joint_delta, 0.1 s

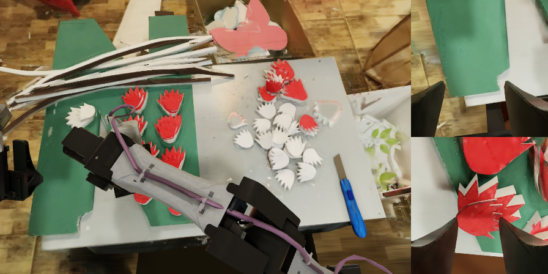R joints 57 131 110 -60 9 47, 249 105 38, 22 4 -98, 17 -99 -1, 43. L joints 9 66 62 -56 9 15, 253 302 176, 53 -8 -85, -15 -99 0, 63. Camera 105 -42 700, 36 -2 -93, -7 -100 0

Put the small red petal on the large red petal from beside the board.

R501496499499502501497 L500500500500500500501
